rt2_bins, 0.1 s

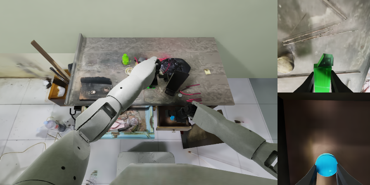R 396 -182 -62, 0 27 -96, 100 -1 0, 28. L 586 -16 58, -8 0 -100, -100 -3 8, 24. Base. Head 0 66. Camera 162 60 879, 41 0 -91, 0 -100 0

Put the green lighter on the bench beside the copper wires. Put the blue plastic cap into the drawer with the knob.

0 128 125 126 127 128 127 255 131 119 122 127 128 125 255 128 128 128 128 128
